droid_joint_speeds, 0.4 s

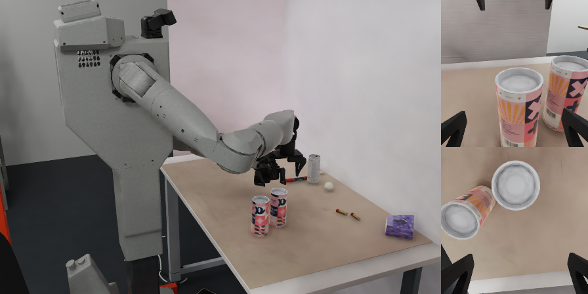R joints -46 -62 58 105 19 -50 87, 517 -306 242, -1 0 -100, 98 -20 -1, 89. L joints 28 10 -45 -61 22 -12 66, 541 -181 148, -17 -98 -7, -98 17 -2, 89. Camera -334 -1689 941, 36 87 -34, 92 -39 0

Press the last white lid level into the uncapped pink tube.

[-0.01, -0.01, 0.04, 0.02, -0.02, -0.02, -0.03, 0.00, 0.00, 0.00, -0.01, 0.00, 0.01, 0.00, -0.01, 0.00]
